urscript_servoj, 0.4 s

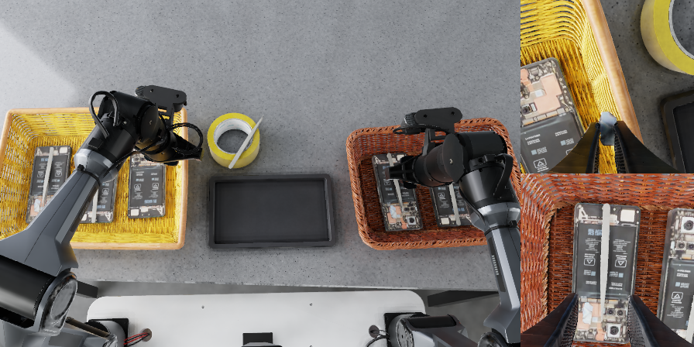R joints 2 78 -63 -1 68 -4, 274 -289 117, 24 2 -97, 8 -100 0, 33. L joints -22 99 -80 -2 67 -8, 330 155 93, 16 -6 -99, -26 -97 2, 11. Camera -1 4 861, 35 -2 -94, -2 -100 1
servoj([0.0378, 1.3621, -1.1006, -0.0203, 1.1947, -0.0618]) # right
rq_move(169) # right
servoj([-0.3849, 1.7325, -1.3924, -0.0299, 1.1741, -0.1390]) # left
rq_move(227) # left

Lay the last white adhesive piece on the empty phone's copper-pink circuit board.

servoj([0.0450, 1.3009, -1.1172, -0.0263, 1.1963, -0.0525]) # right
rq_move(167) # right
servoj([-0.2810, 1.7734, -1.4088, -0.0122, 1.1625, -0.2734]) # left
rq_move(241) # left
